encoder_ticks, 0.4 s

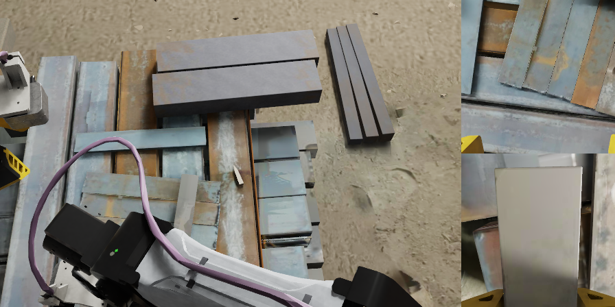R joints 63 128 103 -53 -8 -22, 197 155 48, -3 24 -97, 100 -6 -5, 32. L joints 11 107 108 -90 27 88, 353 275 218, 10 -44 -89, -97 -22 0, 63. Camera 48 9 735, 50 1 -86, 1 -100 0
2762,3503,3216,1445,1953,1794,32,2178,3269,3281,1021,2355,3053,63

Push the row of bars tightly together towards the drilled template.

2767,3536,3238,1437,2000,1802,0,2183,3263,3298,1059,2390,3057,64
